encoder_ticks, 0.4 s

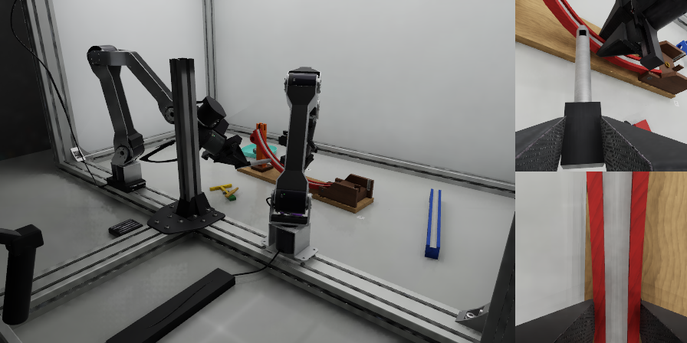R joints 28 127 92 -49 -9 -56, 375 -60 39, 1 19 -98, 100 -7 0, 28. L joints -66 80 32 2 -27 -63, 212 23 114, 66 -39 -64, -4 -87 48, 26. Camera -594 -693 500, 72 59 -36, 63 -78 0
2367,3494,3096,1495,1951,1408,28,1302,2954,2410,2072,1746,1326,26

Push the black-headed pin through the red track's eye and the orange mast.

2362,3489,3090,1496,1947,1401,0,1302,2954,2410,2072,1746,1326,0
